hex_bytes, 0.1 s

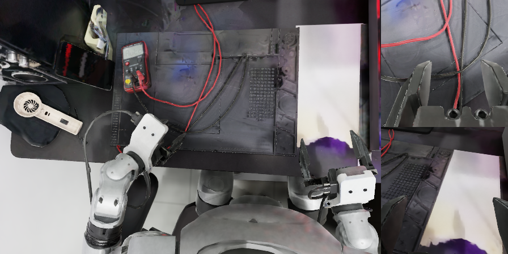R 143 593 27, -15 25 95, 99 -2 16, 84. L -166 628 55, 45 69 57, 80 -2 -60, 48. Camera 708, -20 98 9, 98 20 0

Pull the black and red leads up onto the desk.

80080080080080080000075F8128667E17C5829AD4
